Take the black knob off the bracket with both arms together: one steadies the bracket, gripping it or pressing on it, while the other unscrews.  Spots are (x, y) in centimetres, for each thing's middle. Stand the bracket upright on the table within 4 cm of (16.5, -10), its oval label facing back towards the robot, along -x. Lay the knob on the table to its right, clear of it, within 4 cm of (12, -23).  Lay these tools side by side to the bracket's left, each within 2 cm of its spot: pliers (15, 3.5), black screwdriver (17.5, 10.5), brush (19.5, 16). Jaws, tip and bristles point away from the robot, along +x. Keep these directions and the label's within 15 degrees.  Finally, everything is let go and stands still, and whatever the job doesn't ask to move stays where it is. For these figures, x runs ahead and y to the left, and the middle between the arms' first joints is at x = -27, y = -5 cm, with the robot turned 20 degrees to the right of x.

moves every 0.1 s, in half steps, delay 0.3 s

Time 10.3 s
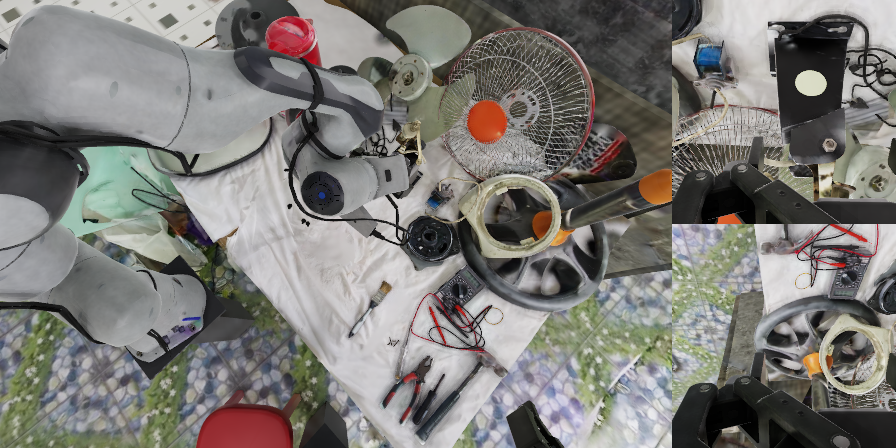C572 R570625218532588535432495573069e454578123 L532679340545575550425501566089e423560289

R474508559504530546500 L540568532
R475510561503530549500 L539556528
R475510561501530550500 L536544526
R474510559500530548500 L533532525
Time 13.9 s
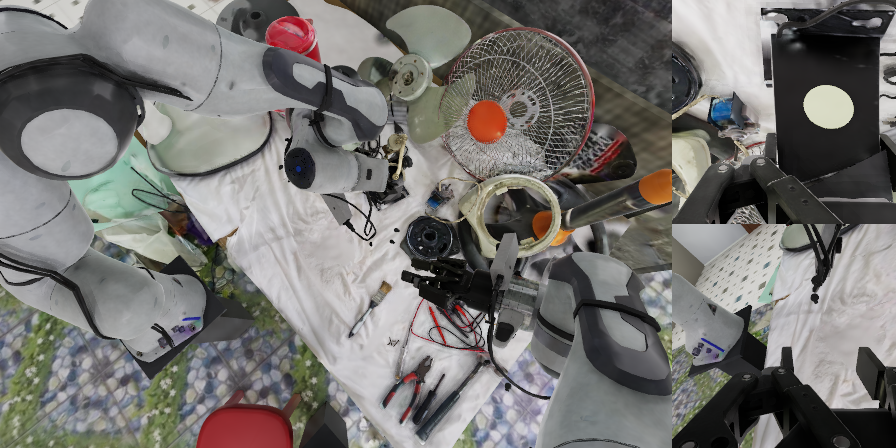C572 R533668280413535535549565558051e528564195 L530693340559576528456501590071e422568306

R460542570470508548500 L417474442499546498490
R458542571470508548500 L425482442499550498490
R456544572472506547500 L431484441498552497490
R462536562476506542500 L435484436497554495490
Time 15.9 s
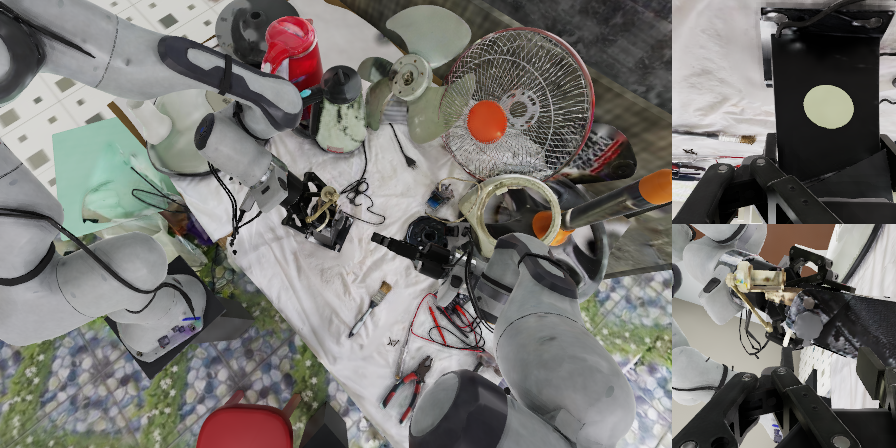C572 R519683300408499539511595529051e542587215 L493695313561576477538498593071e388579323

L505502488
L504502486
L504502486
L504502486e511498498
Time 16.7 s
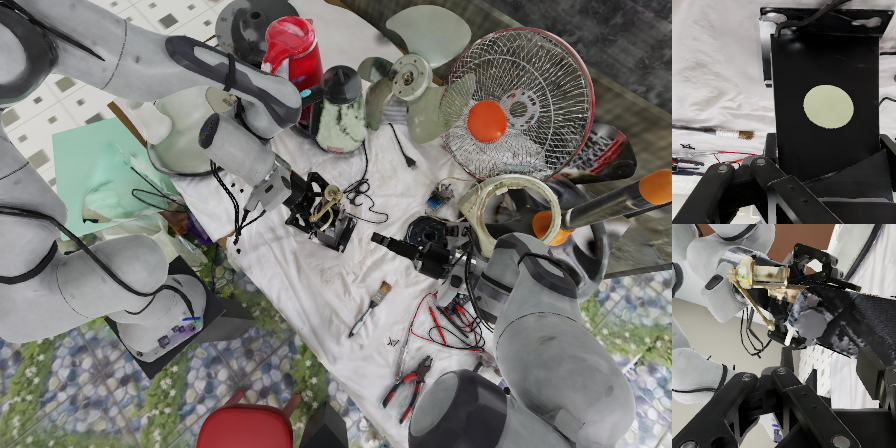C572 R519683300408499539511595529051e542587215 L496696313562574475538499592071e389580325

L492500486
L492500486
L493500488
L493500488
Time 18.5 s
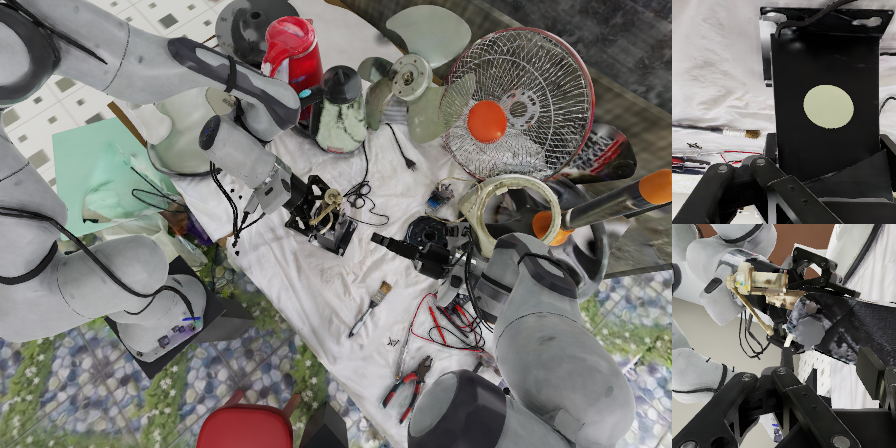C572 R519683300408500538512595529051e541586215 L495696311562574474540500592071e390579324

L498500504
L498500504
L499500503
L499500503
R482500506 L498500501
R465498511 L500500500
R446498518
R432498523
R431498524
R435498524502500499500
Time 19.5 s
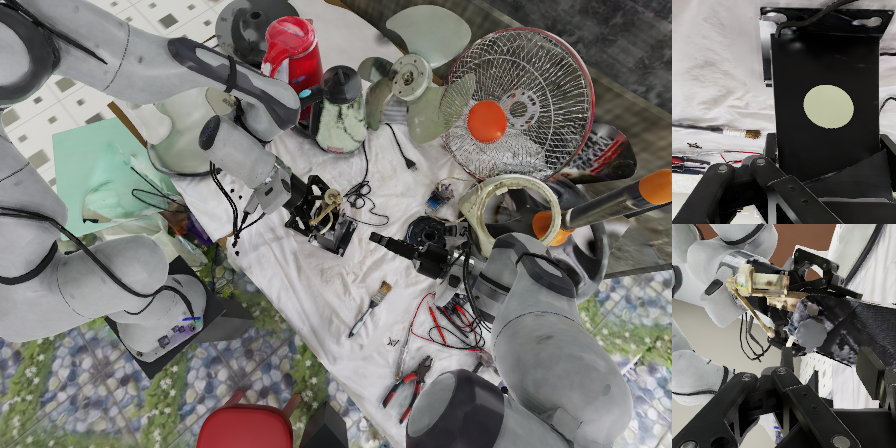C572 R516682301408499539511595528051e540586216 L495696311562574474539500592071e390579324

R451500519
R462500515
R474502511
R480502509
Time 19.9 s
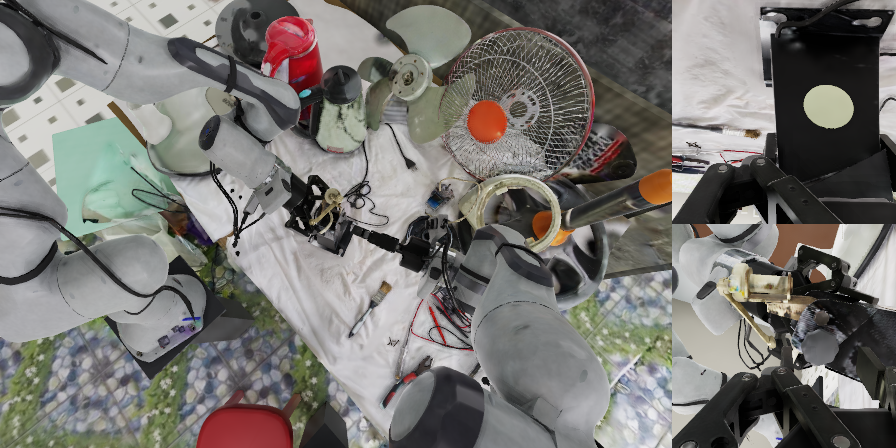C572 R506682304408498538510596528051e537585217 L495696311562574474539500592071e390579324

R486502508
R490500506
R491500505503500498460
R491500505502500496460
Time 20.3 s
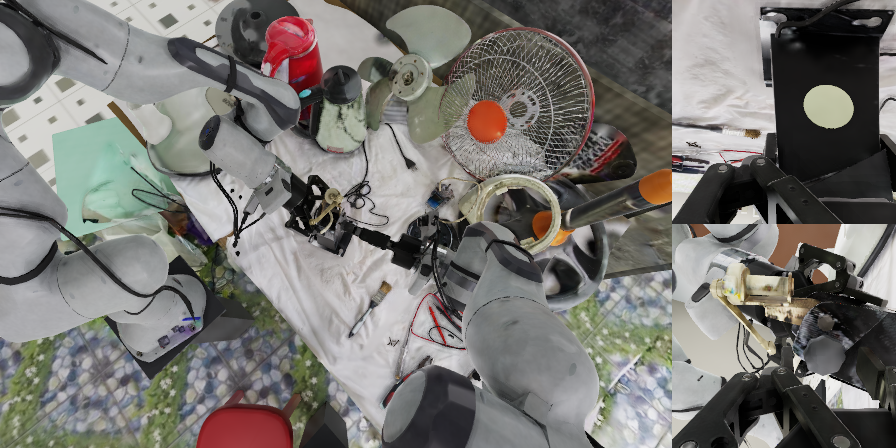C572 R503682305408498539510596527051e536584218 L495696311562574474539500592071e390579324

R491500505502500496460
R491500505503500498469
R491500505503500498470
R493500504503500498470
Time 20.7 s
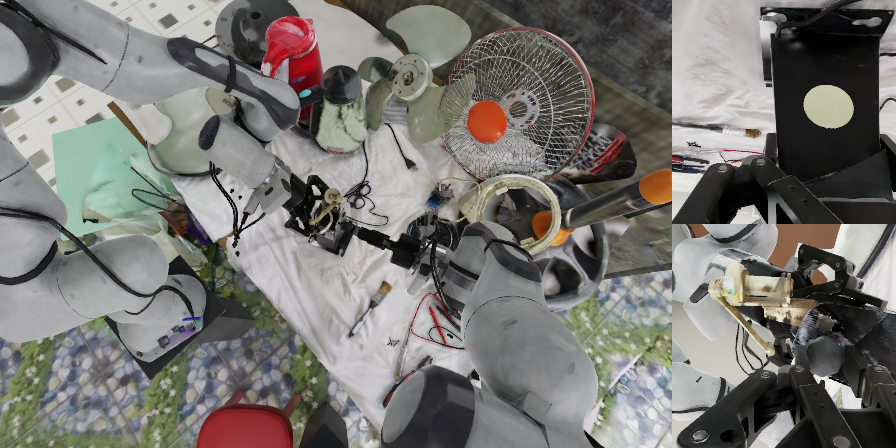C572 R503682306408499539510596527030e536584218 L495696311562574474538501592071e390579324

R493500504545500481470
R493500504586502464490
R495500503615502452490 L503502498
R495500503628502446490 L503502498
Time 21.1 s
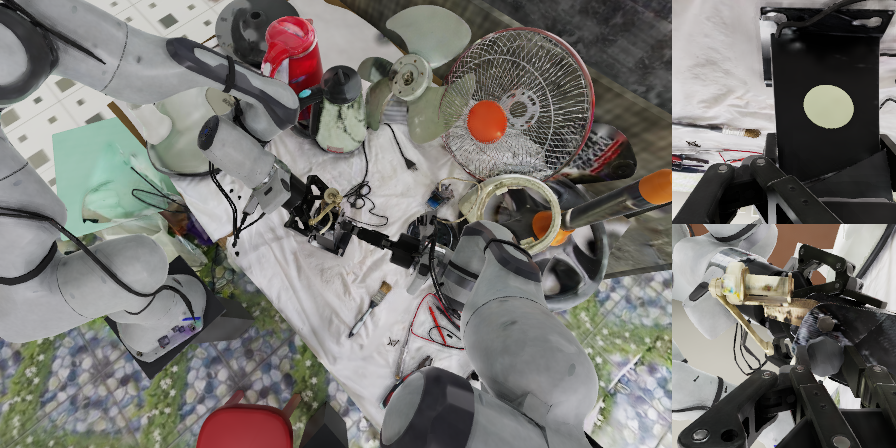C572 R503682306408499539513593533030e536584218 L495696311562574474538501593071e389579324

R495500503628500446490 L503502498
R495500503595500461490 L503502498
R495500503597500460490 L503502498
R496500505608500456490 L503502498
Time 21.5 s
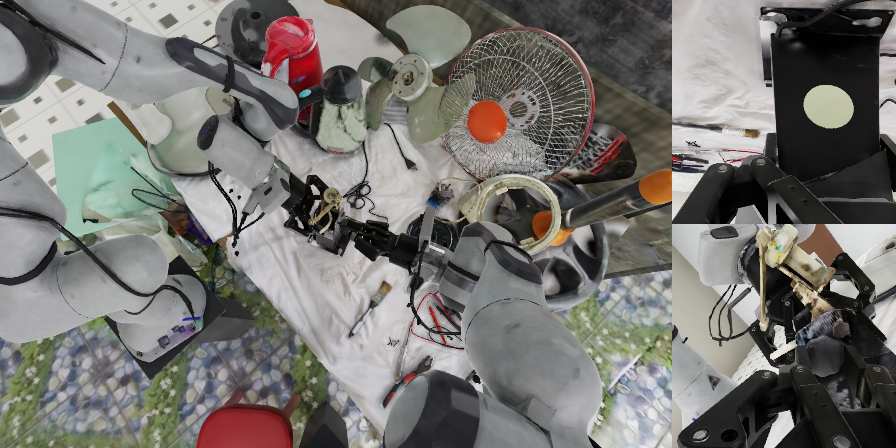C572 R503682306408500539534549580030e536583217 L494696311562574474538501593071e389579324

R498500504625500448490 L503502498
R498500504632498444490 L503502498
R498500504635498445490 L505502497
R496500505632498444490 L505502497
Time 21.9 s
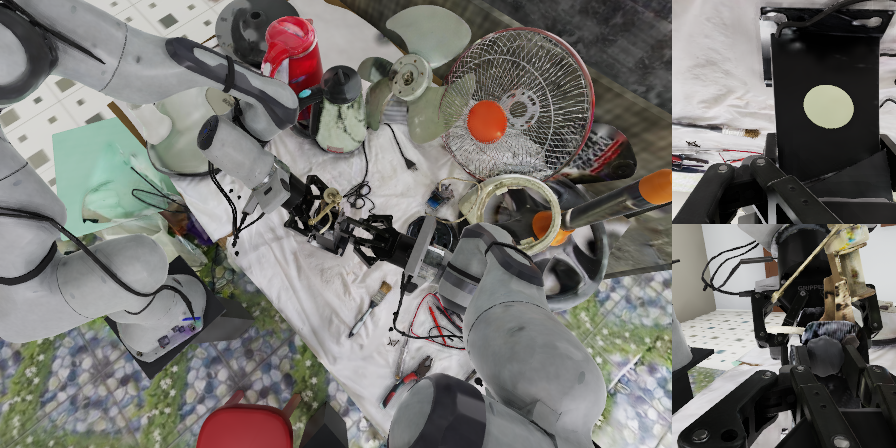C572 R503682306408500540540490591030e537583216 L494696311562574474538501593071e389579324

R495500503595496461490 L505502497
R497500502597496460490 L505502497
R497498502608494456490 L505502497
R497498502627494447490 L505502497
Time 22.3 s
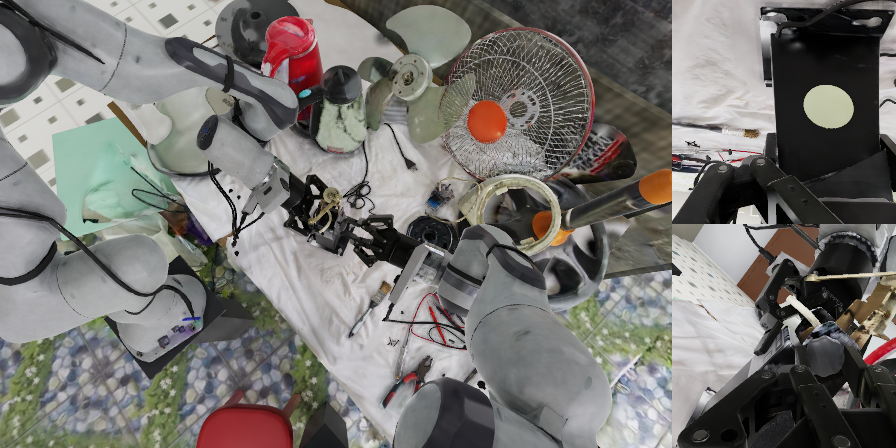C572 R503682306409500541528426561030e538583215 L494696312562574474538501593071e389579324

R500498500600494461490 L505502497
R503498501567494475490 L505502497
R506498499543494487490 L505502497
R511500496533494490490 L505502497
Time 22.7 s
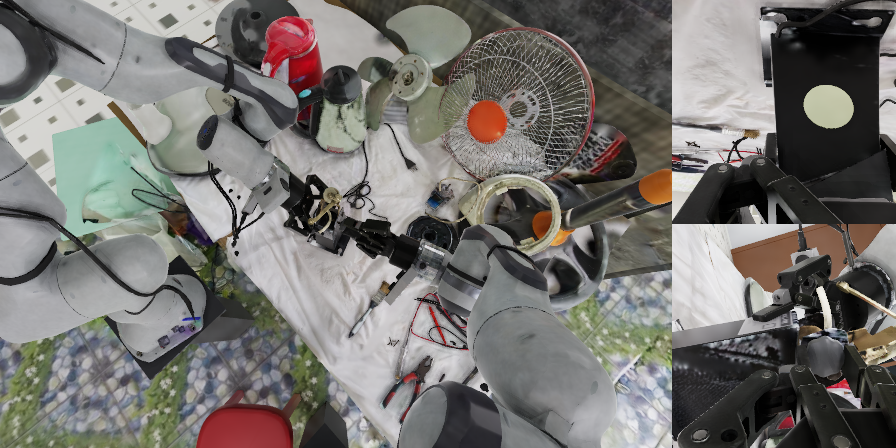C572 R503682306409501542504401511030e539583215 L494696312562574474538501593071e389579324

R517500493530494492490 L505502497
R524500490528494493490 L505502497
R528500488525494495490 L505502497
R534500487523494496490 L505502497
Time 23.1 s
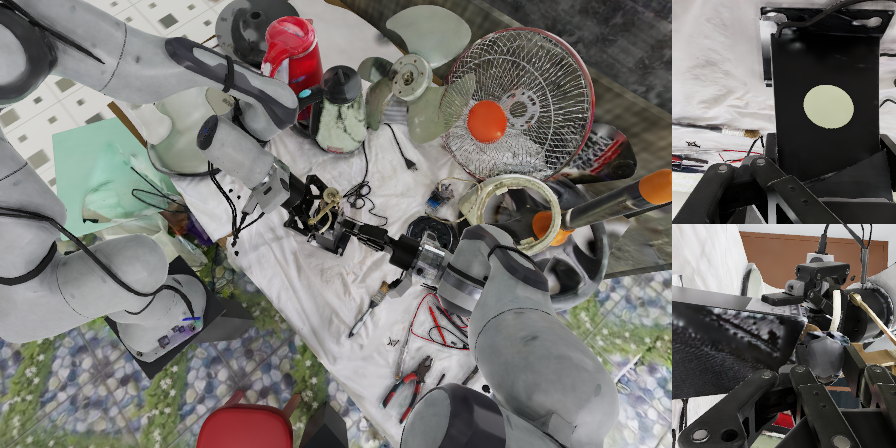C572 R503682306409501542495401492030e540583214 L494696311562574474538501593071e389579324

R536500486520494498490 L505502497
R538500485521492497490 L505502497
R535500484523492496490 L505502497
R530502487518492499490 L505502497
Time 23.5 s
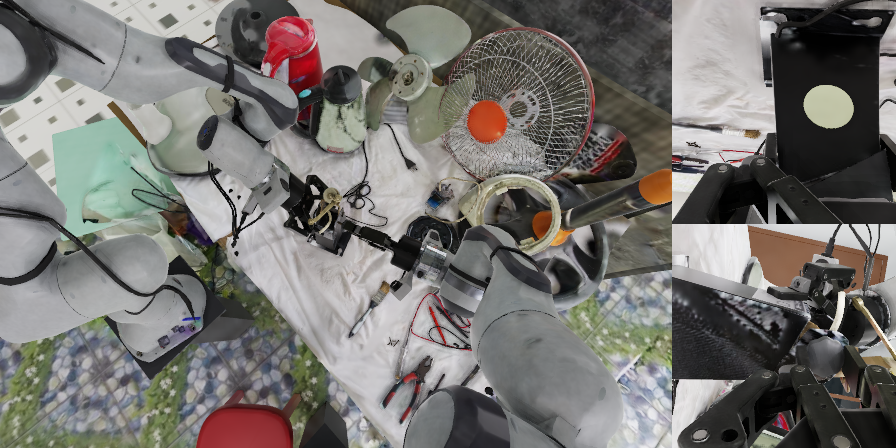C572 R505682305409502542489402481030e540583214 L494696311562574474538501593071e389579324

R525502488513492502490 L505502497
R521504488507492505490 L505502497
R519504489505492504490 L505502497
R517504490505494504490 L505502497
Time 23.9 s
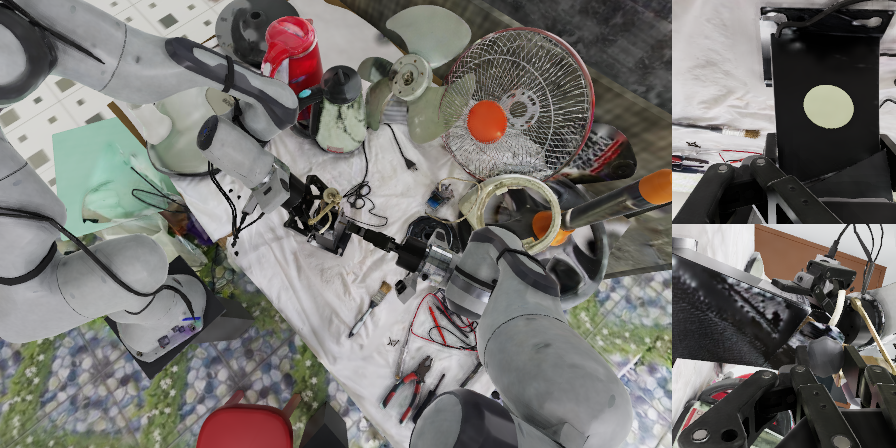C572 R507681305409502542486405473030e541583213 L494696311562574474538501593071e389579324

R518504492503494505490 L505502497
R518506494503496505490 L505502497
R514506496 L505502497
R506504499 L505502497
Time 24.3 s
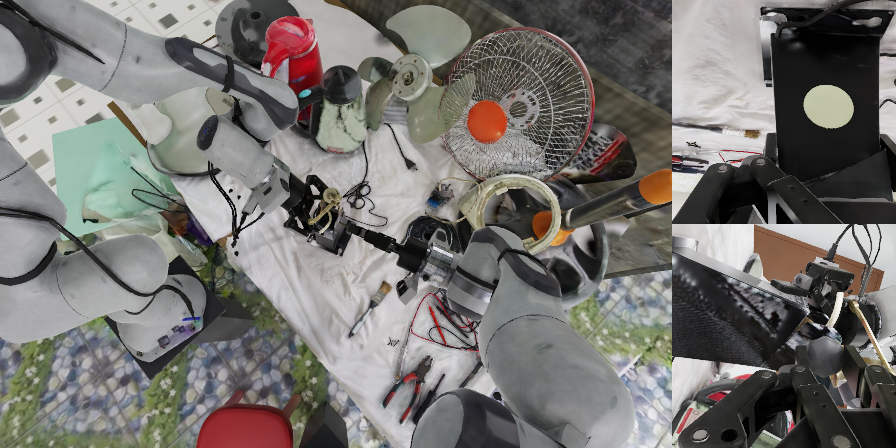C572 R508681304409501540486405471030e542584213 L494696311562574474538501592071e389579324

L505502497
R494498501 L505502497
R496496500 L505502497
R497496499 L505502497
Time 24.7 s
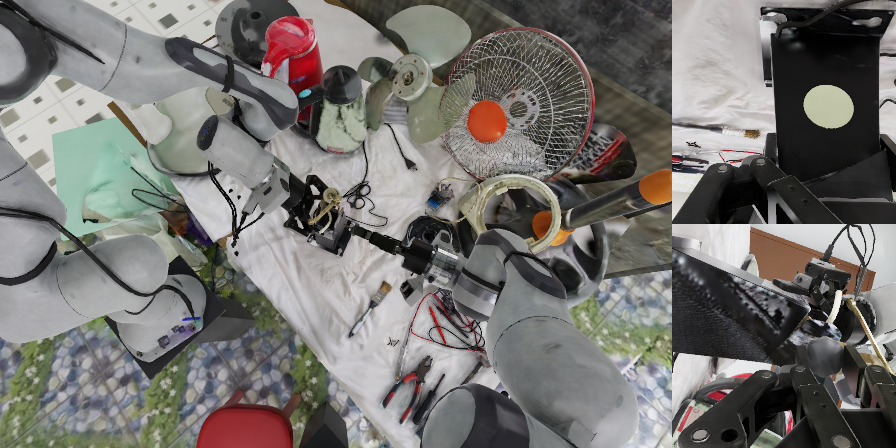C572 R510682303408498540489405470030e544586213 L494696311562574474538501592071e389579324

L505502497
L505502497
L505502497
R513506490493502492490 L503486498
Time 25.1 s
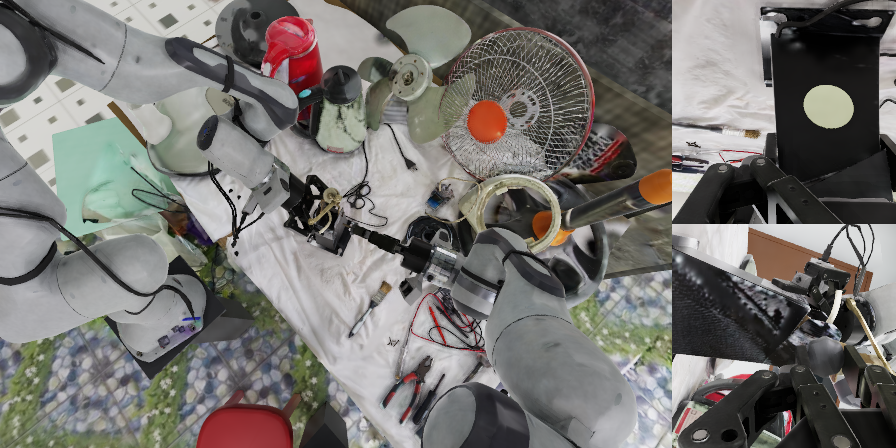C572 R509682304408498539489405470030e544586213 L494696311562574474538501592071e389579324

R525514483487502486490 L502472499
R534526475476506475490 L504462500500490500490
R538534471468510468490 L508452502500480500490
R535538468462512462490 L514452508502464499490
R527538463458512460490 L520454514501454497490
R523538464457512458490 L522458517501446497490
R522540462458512460490 L524462518500444496490
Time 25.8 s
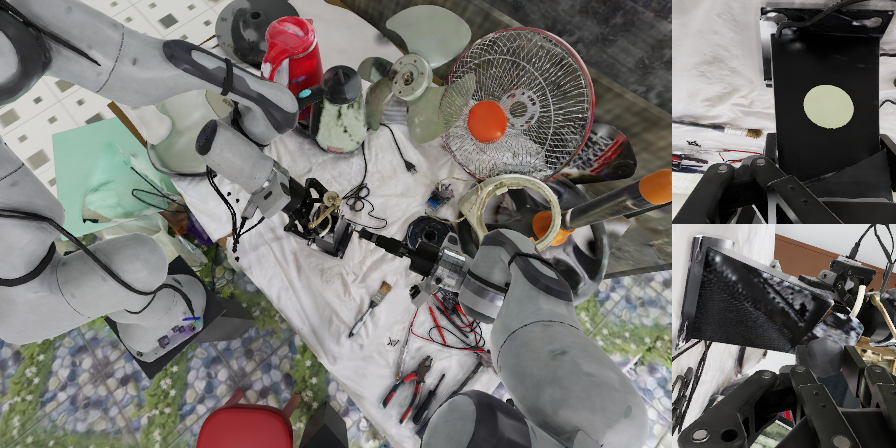C572 R516688301410514542476405481030e542582211 L495695309562575478532501595071e387577322

R522540462458512460490 L531460517498444492490e398540499
R525542460458512460490 L540456516496444489490e400560514
R528542461458514460490 L544458521496444486490
R528542461459514461490 L545458522495442484490
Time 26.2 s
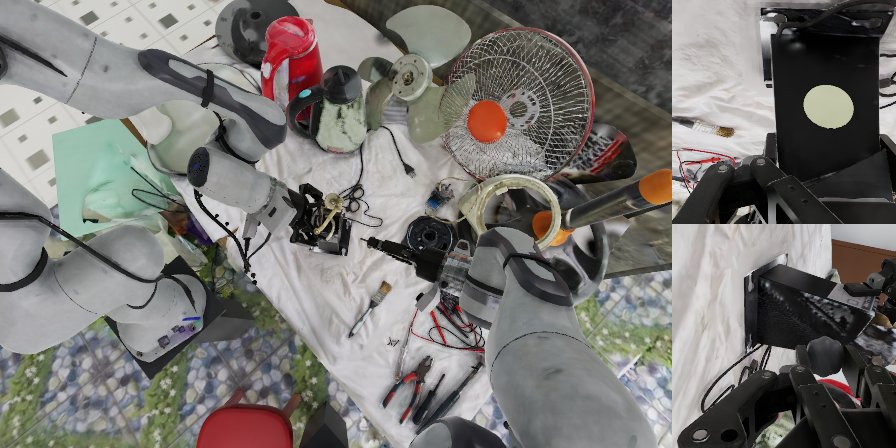C572 R521694297418541541456410501030e535574208 L495695308562578498506498600071e378577318

R528540461459514461490 L545458522495442484490
R528540461460514463490 L545456522496442486490e474546527
R525542467465514467490 L545456522497444488490e500526523
R520542470472512472490 L548456518496444489490
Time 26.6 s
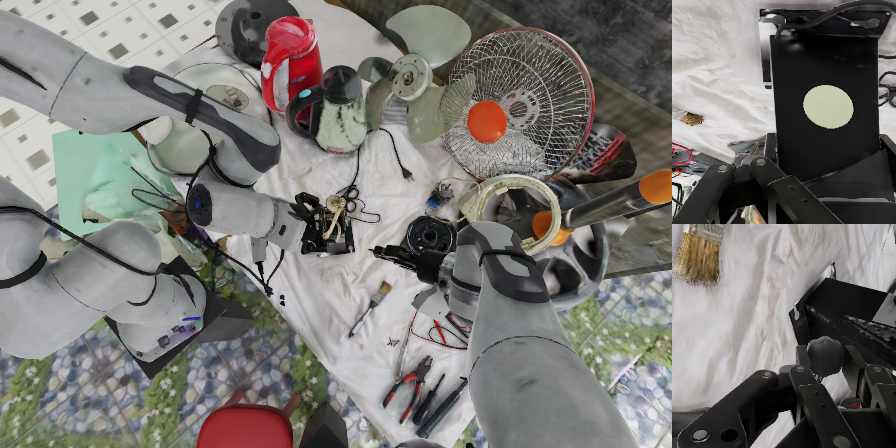C572 R526701293431564534439424520030e528570206 L497695307561577516478497597071e371581320

R512542477481510483490 L551456516497446490490
R505542481488506491490 L554456513498446489490
R504538486493506495490 L555456512498446489490
R506538490495504499490 L554458513499446491490e589482510
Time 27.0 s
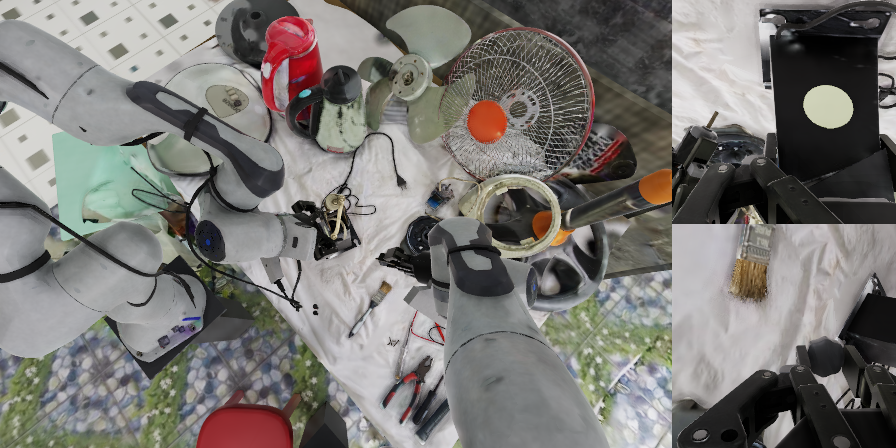C572 R529707290443578527429438533030e524568207 L499695308555576533451498587071e373584324

R503532494495504499490 L555460514499446491490e597478504
R502526496 L558458520500446493490
R503518498497504499518 L558462524500450493490
R504512500497504499518 L556464525503456494490
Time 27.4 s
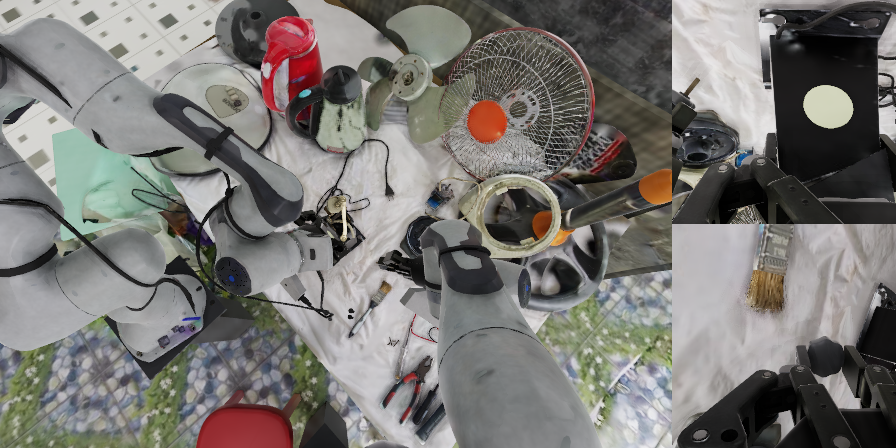C572 R530711288445579526429439535030e524569207 L501695306545576547429499570071e385584326

R503512501497504499518 L549476525503470494490
R503512501497504499510 L539490528504480495490
R510492497 L531496530503488498490e540474477
R518472494 L528494532503490498490e529476478
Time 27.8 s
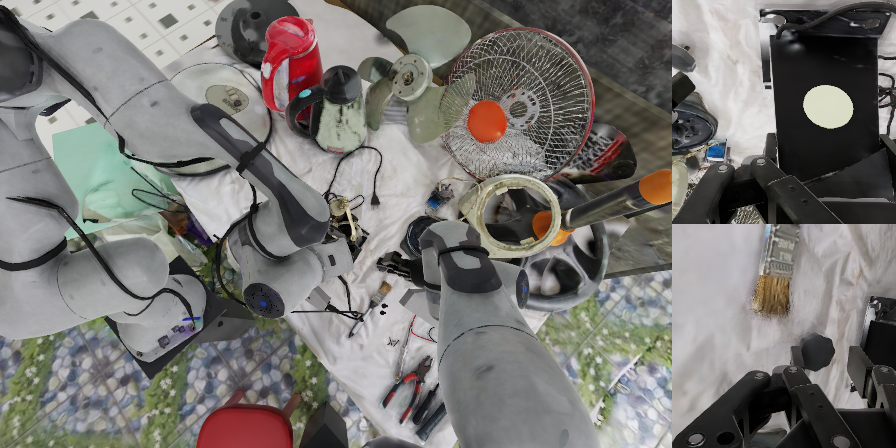C572 R530711288445579525429439535048e524569208 L504695305536576555416501554071e397583328

R524446490 L525498532502492499490
R526420485 L523504531500492500490
R529408470495502499494 L522504529499492498490
R529406455493504495494 L522504529499492498490
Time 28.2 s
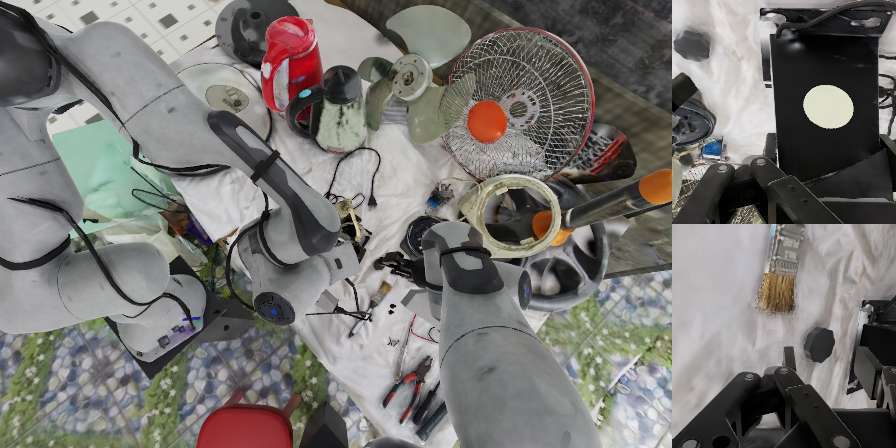C572 R532710288446580525428440535048e523568206 L506696305535574557415500552071e402582327

R529426430488506491495 L519502528497492499517
R524446410484508488500 L518502527497492499517
R518466395480508486500 L518502527497492499517
R516478391479508484500 L518502527497494499515
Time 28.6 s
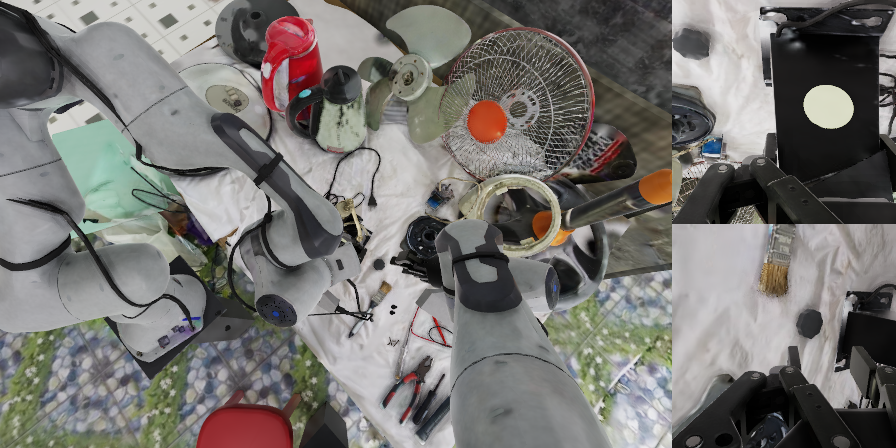C572 R539698285449583524426444537042e520563200 L506696305535574558415500552071e403581326

R518484392480510482500 L515486510
R520488396482510481500 L507470496
R522488395482510481500 L494460485
R523486396482510481500 L483454475
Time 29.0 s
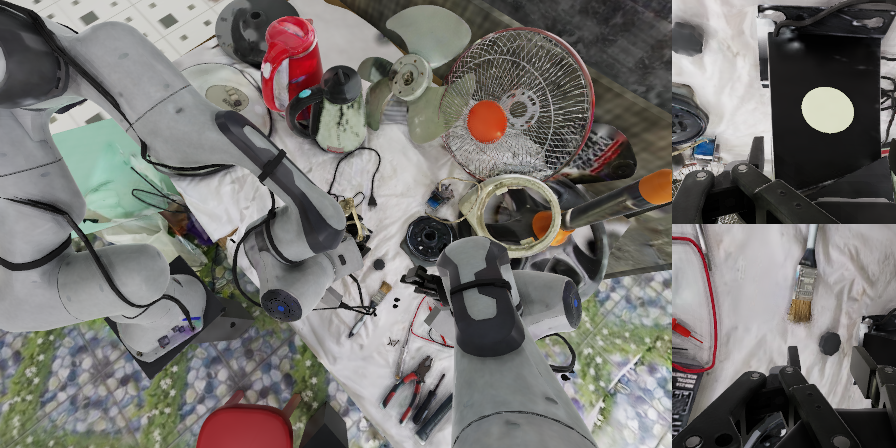C572 R543695271456588516423454544042e516558191 L507697307534575557413501549088e404581326

R523484396481510479500 L475452473
R524484398482510478500 L465454472e466470473
R524484398483512480500 L456448468503500505500e457472474
R526484397483512480500 L453442463503500505500
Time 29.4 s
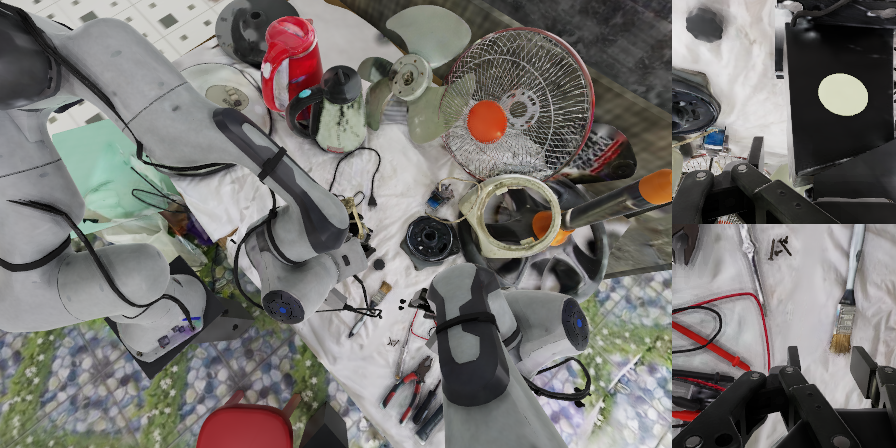C572 R547695256466594507420467550042e511555183 L509692304535574557413503550088e403579324

R527486394483510480500 L463450448497502511460
R526486397485510479500 L472462435488504516460
R527486399485510479500 L493486428479506524460
R525486400485510479500 L512506426472510528472
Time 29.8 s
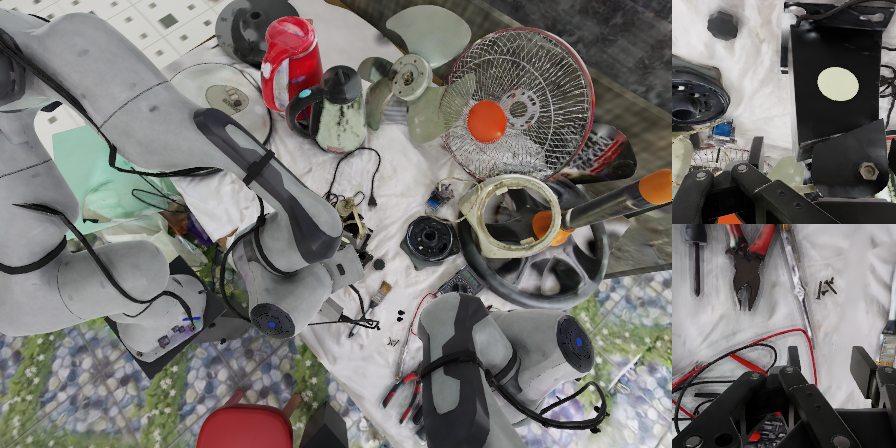C572 R552694242476597498418481555042e507553176 L506685298535575556413504549088e401577322

R527498403488510479500 L530518420464512530488
R526508406490510483500 L540524417460512530500
R524518421496508489500 L542528413455512531500e566548533
R521524437499506494500 L540530410453514530500e567556535
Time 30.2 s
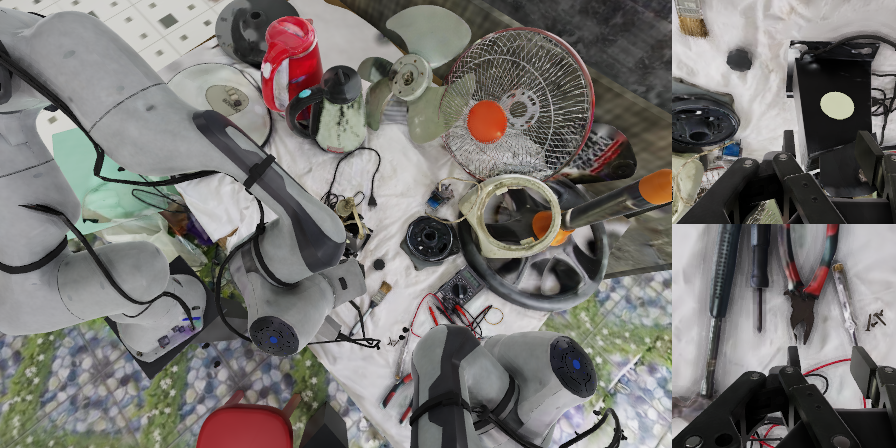C572 R557693228486598489419495558042e503552169 L506686287528583547414500550045e404576321

R514516460500504496500 L539532408451514531500
R509508476 L536534407451514531500
R505504488 L534538406451514531500
R504502491 L530540408453514530500
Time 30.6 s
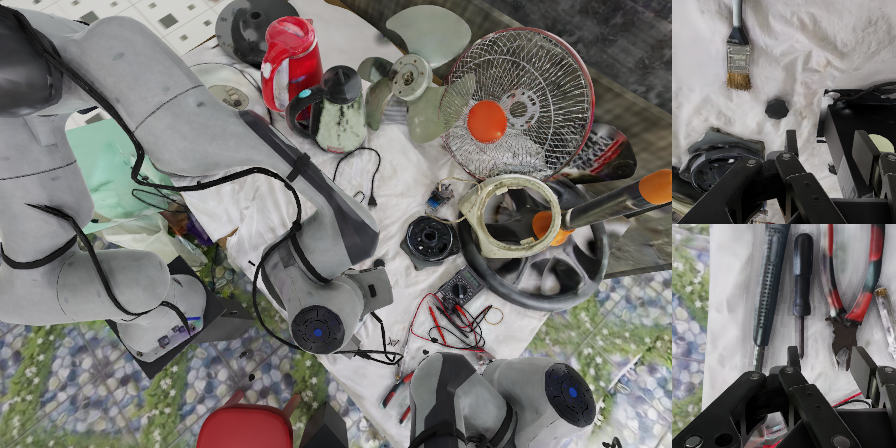C572 R560696218490599487420500560042e502552167 L512690276518594530415499553045e415580322

R504502491 L520532426460514523500
R504502491 L510536441467512519500
R502500492 L501538453472512516500e529558527
R503500494 L496538461474510515500e522550522
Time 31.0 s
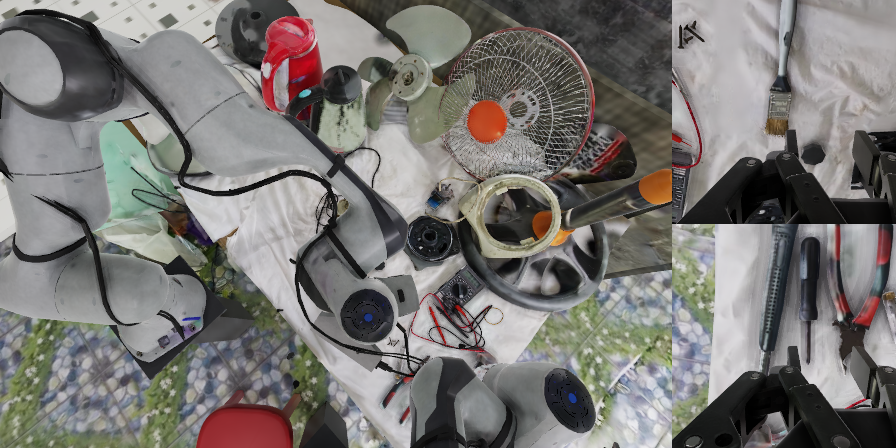C572 R560696218490599487420500560042e502552167 L519696265508599514417499556045e425586324

R501498495 L495534464478510513500
L493524467481510511500
L492520470484510509500
L488518472484510509500
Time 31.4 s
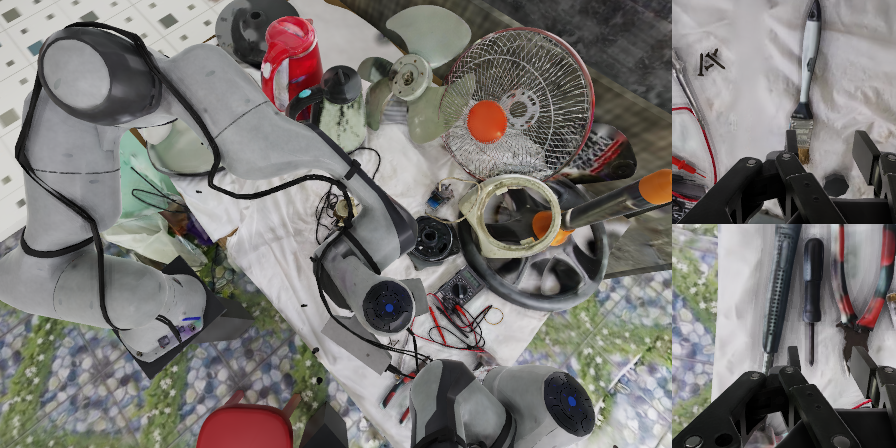C572 R561697217491599487420500560042e502552167 L520701262504600507418500557045e430591325

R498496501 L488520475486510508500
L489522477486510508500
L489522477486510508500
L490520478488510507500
